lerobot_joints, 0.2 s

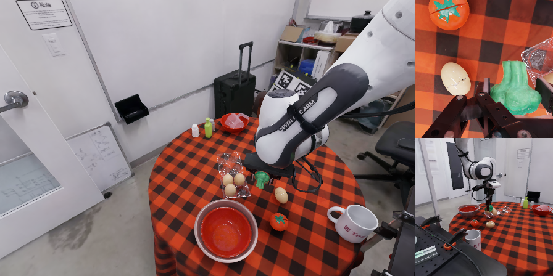R joints 14 38 -11 -120 20 156 53, 567 18 110, 0 3 -100, 91 40 1, 54. Camera 366 445 674, 59 -51 -63, -69 -73 -5
{"j1.pos": 14.1, "j2.pos": 38.0, "j3.pos": -11.4, "j4.pos": -120.0, "j5.pos": 19.9, "j6.pos": 156.1, "j7.pos": 52.9, "grip.pos": 65}

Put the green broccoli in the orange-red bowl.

{"j1.pos": 24.2, "j2.pos": 36.3, "j3.pos": -12.5, "j4.pos": -121.3, "j5.pos": 17.0, "j6.pos": 155.8, "j7.pos": 60.8, "grip.pos": 17}
